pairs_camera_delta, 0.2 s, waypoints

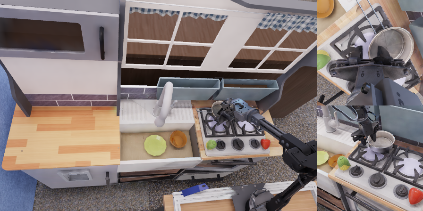R 248 48 899, -10 33 94, 50 -80 34, 29. Camera 814, 18 -47 -86

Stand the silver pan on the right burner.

position x=+0 y=+9 z=+14 rotation rx=-0.6 ry=+0.0 rz=-0.3 grip=-4
